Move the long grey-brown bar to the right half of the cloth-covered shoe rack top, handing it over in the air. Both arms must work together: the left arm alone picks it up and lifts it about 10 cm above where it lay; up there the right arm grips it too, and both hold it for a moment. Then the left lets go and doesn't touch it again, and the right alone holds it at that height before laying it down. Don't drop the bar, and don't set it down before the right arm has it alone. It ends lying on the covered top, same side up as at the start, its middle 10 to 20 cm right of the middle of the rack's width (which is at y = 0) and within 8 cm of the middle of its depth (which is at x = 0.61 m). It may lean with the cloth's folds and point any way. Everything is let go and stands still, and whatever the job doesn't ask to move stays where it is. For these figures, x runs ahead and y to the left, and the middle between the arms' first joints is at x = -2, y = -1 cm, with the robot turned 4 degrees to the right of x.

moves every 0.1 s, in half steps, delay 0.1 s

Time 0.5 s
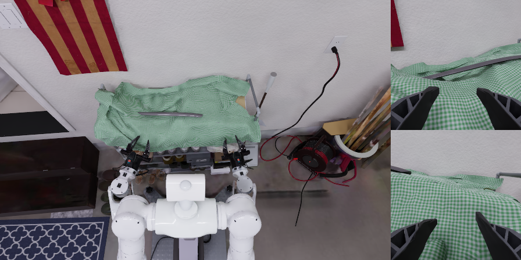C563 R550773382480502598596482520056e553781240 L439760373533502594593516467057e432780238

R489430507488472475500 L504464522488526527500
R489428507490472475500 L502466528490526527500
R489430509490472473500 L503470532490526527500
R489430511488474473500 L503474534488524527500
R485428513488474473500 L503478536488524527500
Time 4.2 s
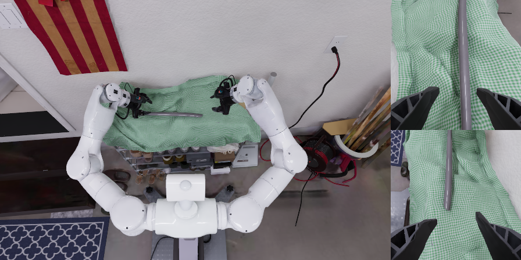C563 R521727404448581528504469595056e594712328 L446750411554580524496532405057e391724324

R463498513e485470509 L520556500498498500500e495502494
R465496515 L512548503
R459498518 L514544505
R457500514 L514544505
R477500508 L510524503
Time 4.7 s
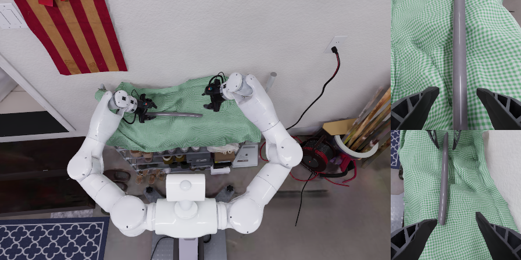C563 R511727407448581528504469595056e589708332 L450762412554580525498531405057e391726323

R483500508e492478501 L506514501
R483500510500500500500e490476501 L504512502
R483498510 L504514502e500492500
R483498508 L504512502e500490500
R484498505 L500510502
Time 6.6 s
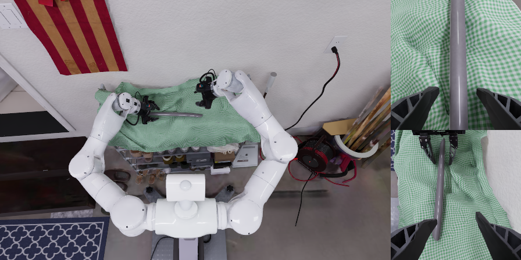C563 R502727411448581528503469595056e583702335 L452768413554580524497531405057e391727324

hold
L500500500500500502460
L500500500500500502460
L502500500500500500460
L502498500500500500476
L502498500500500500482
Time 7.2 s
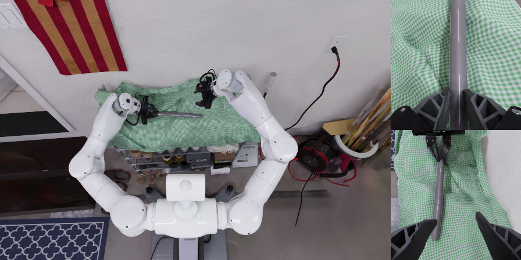C563 R502727411448581528503469595056e583702335 L452769413554581524497531405019e391727324

L502498500500500500482
L502498500500500500482
L502482500
L502466500
L502440502
L502426502
L502410504
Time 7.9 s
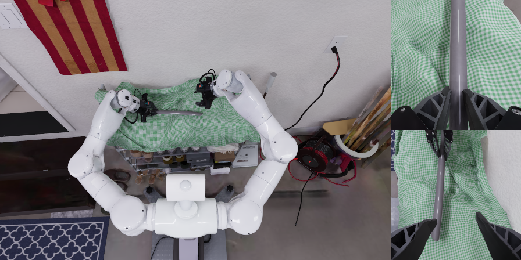C563 R502727411448581528503469595056e583702335 L452761413553581524497530405019e392724324

L504408502
L504420502
L502440502
L502470502e502474502
L502488502e500482498
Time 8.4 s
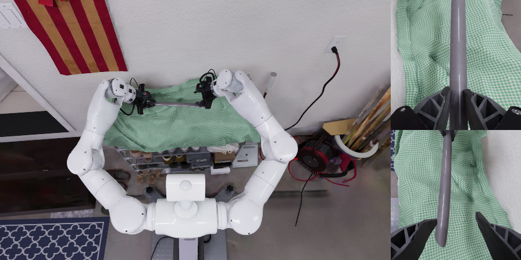C563 R502727411448581528503469595056e583702335 L452743413554581524497531405019e394717327

hold
hold
L500496500
L500496500
L500496502
L502496502
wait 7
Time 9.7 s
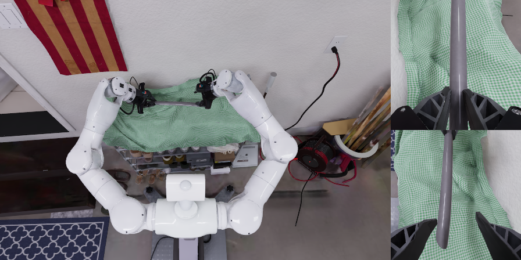C563 R502727411448581528503469595056e582702335 L452742413553581524497531405019e394715327

R473504494
R447506491
R429516488
R427522492
R429526494
R451516494
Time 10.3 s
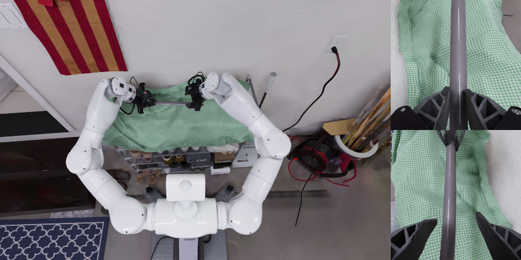C563 R491730410449581529504469595056e577703338 L452742413554581524497531405019e394715327

R464518499
R470522505
R470526501
R476520502
R482514502
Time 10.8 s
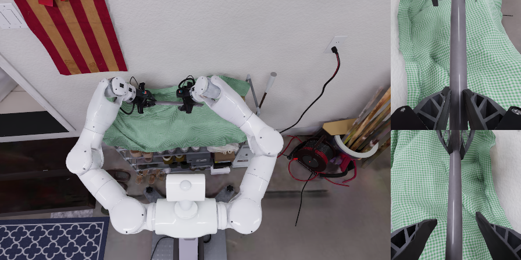C563 R480736410448581528503469595056e571706342 L452742413554581524497531405019e394715327

R486512503500502500487
R490512503500502500487e496494500
R490512503500500502492e496492500
R494510505
R494510505
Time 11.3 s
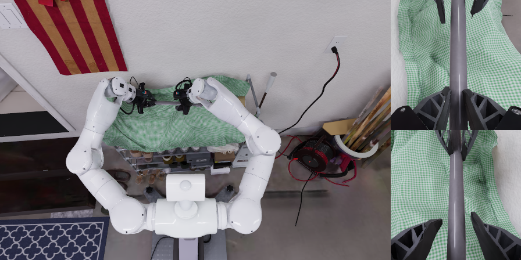C563 R477739411448581528504469595043e570706342 L452742413554581524497531405019e394715327

R492510503
R496506500500500498460
R500502500500500498460
R500500500500500500471
R500498500500500500479
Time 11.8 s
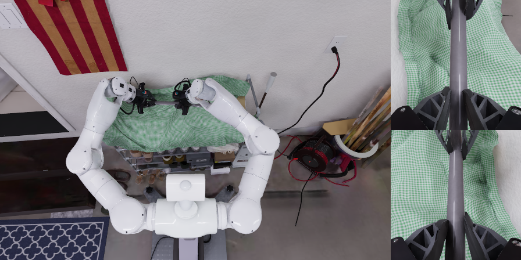C563 R476741412448581529504469595021e569706343 L452742413554581524497531405019e394715327

R500498500500500500479
R500498500500500500479
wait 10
L498500500500500500538
L498500500500500500538
L500502500500500500531
L500502500500500500511
L498500500
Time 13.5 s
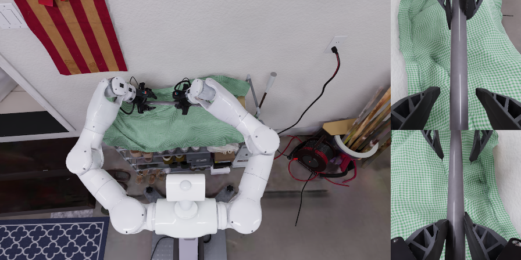C563 R476741412448581529504469595021e569706343 L452742413554581525497531405055e394714326

L498500498
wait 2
L483480491
L471456485
L454428476
L445414469
L464444481e488466479
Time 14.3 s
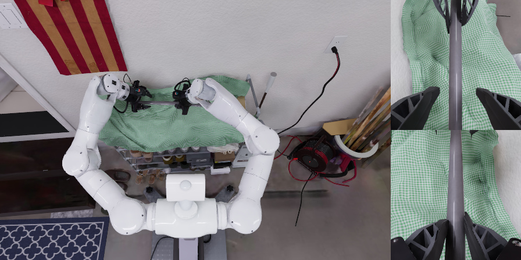C563 R476741412448581529504469595021e569706343 L448734410553581524496531405056e393712325

L486488495
L498510500
hold
hold
R525502510500502500490
R548502522500504500490
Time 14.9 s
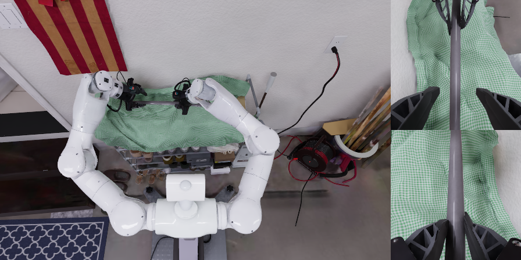C563 R476741412448581529504469595021e569706343 L443727408554581524497531405056e391707322

R567504532498506498490
R571504536
R571504536500504500490
R571508534500506500490
R571510534
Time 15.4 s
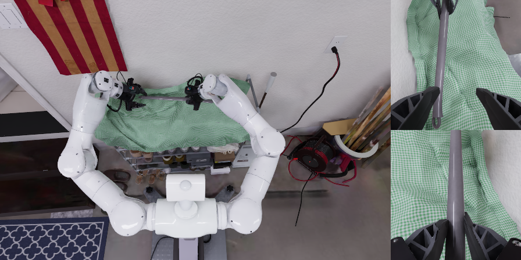C563 R492742419449581530507469595021e574706340 L443727408554581524497531405056e391707322

R571512534500504498490
R571516534
R569520532500504498490
R571524532498506498490
R567528530
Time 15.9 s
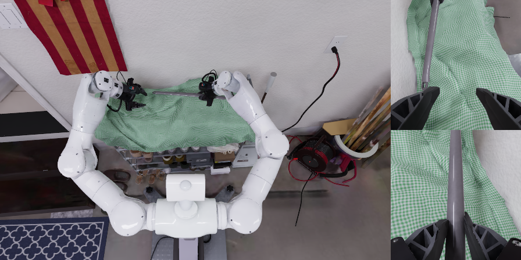C563 R508745428451581532509469595021e578707339 L443727408554581524497531405056e391707322

R565534530500504498490
R565538528500506498490
R558546525
R550550520
R540548517
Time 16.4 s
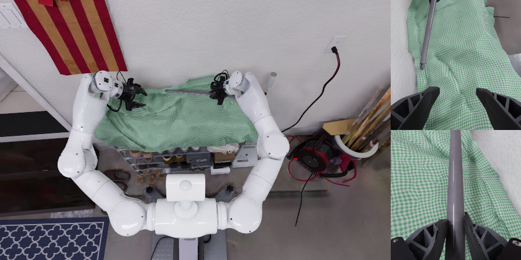C563 R523753434452581533512468594021e579711339 L443727408554581524497531405056e391707322

R529534511
R519530508
R510528505
R510528503
R508524501
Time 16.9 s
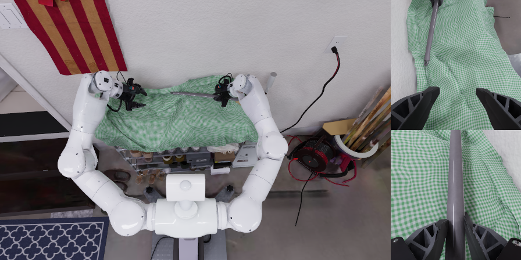C563 R528760437453582533512469594021e580714339 L443727408554581524497531405056e391707322

R506518501
R506516501
R506516501
R504518500
R504518500
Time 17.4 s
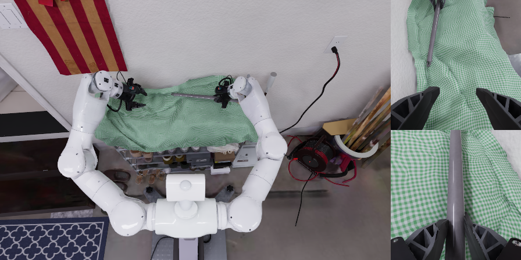C563 R528765437453582533512469594021e580716339 L443727408554581524497531405056e391707322

R504512500e500514500
R504506500
R502506498
R502506498
R502504498
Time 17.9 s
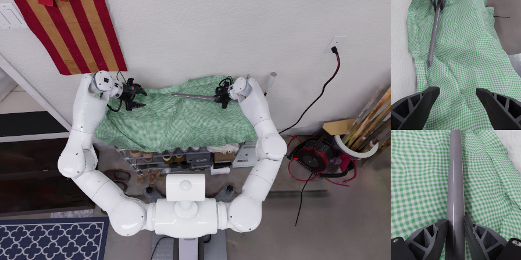C563 R529766438453581533512468594021e580717339 L443727408554581524497531405056e391707322

R502504498
R502504498
R502504498
R502504498
R502504498
R502504498
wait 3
R500502498498502500516
R500502498498502500516
R500500500500500500514
hold
R500504498
R500504498
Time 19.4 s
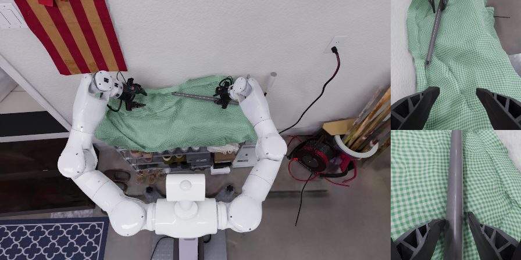C563 R529766437453582533513469594035e580717339 L443727408554581524497531405056e391707322

R500504498
R509486491500500500520
R519468484500500500520
R528438477500500500512
R530416475
R528404473
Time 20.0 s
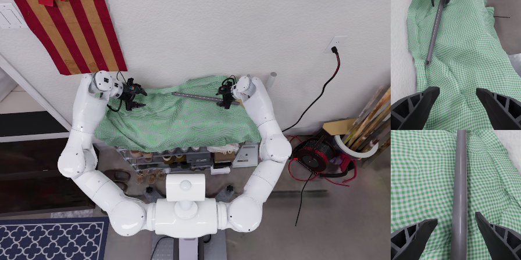C563 R533760433453583532512471595055e584715336 L443727408554581524497531405056e391707322

R524404472
R513436485
R504470498
R498492502
R500492502
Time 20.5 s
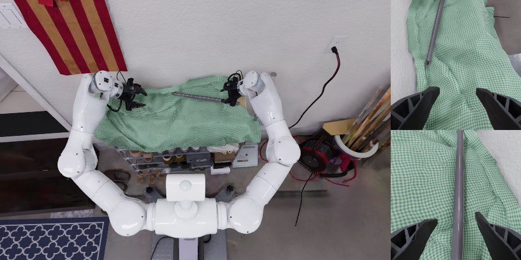C563 R536746428453582532512470595055e588710333 L443727408554581524497531405056e391707322

R500492504
R500492504
R498492502
R498492502
R498492502
R498492502
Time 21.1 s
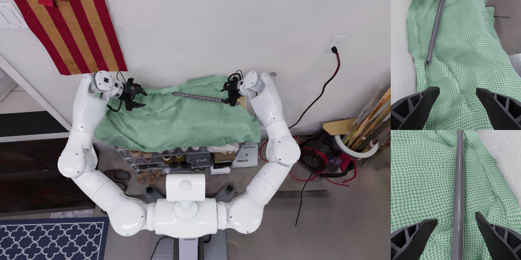C563 R536747428453582532512470595055e588710333 L443727408554581524497531405056e391707322

R498492502
R498492504
R500492504
R500492502
R498492502
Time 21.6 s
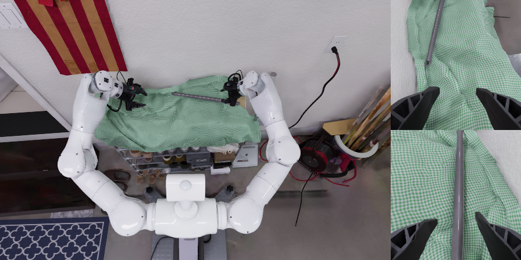C563 R536746428453582532512470595055e588710333 L443727408554581524497531405056e391707322

R498492502
R498492504
R498492504
R500492502
R498492502
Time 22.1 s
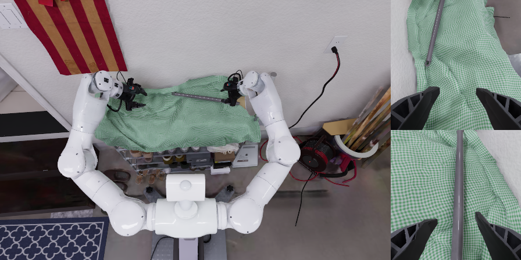C563 R536746428453582532512470595055e588710333 L443727408554581524497531405056e391707322

R498492502
R498492502
R498492504
R500492504
R500492504
R498492502
done
